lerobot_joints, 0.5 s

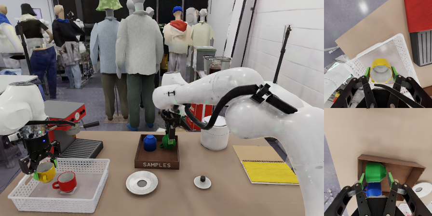R joints 26 40 4 -72 -2 113 112, 656 -65 58, 0 0 -100, -99 -15 0, 71. L joints -36 -34 36 -155 24 125 -82, 367 406 88, -1 -1 -100, 90 -45 0, 67. Camera -240 -25 624, 92 0 -40, 1 -100 1
{"right_j1.pos": 25.6, "right_j2.pos": 40.3, "right_j3.pos": 4.2, "right_j4.pos": -72.0, "right_j5.pos": -2.3, "right_j6.pos": 112.8, "right_j7.pos": 111.6, "right_grip.pos": 87, "left_j1.pos": -36.1, "left_j2.pos": -34.0, "left_j3.pos": 36.1, "left_j4.pos": -154.8, "left_j5.pos": 23.6, "left_j6.pos": 124.7, "left_j7.pos": -81.7, "left_grip.pos": 81}

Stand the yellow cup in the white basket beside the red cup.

{"right_j1.pos": 25.6, "right_j2.pos": 40.6, "right_j3.pos": 4.1, "right_j4.pos": -72.5, "right_j5.pos": -2.2, "right_j6.pos": 113.7, "right_j7.pos": 111.6, "right_grip.pos": 86, "left_j1.pos": -36.2, "left_j2.pos": -30.6, "left_j3.pos": 38.0, "left_j4.pos": -156.8, "left_j5.pos": 23.9, "left_j6.pos": 130.3, "left_j7.pos": -80.9, "left_grip.pos": 32}
